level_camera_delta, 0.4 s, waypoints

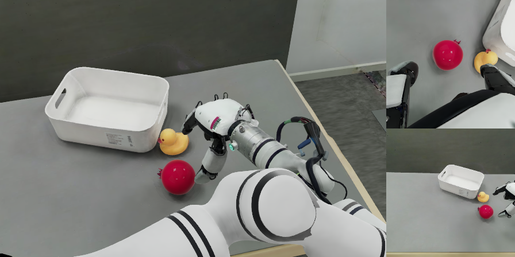R 3 739 655, -41 90 12, -27 -25 93, 95, tips 28 8 154, 26 131 164, 3 66 88, -17 69 82, -37 70 77. Camera 861, 0 71 70, 100 0 0

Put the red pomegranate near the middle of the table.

R471584508491509488500
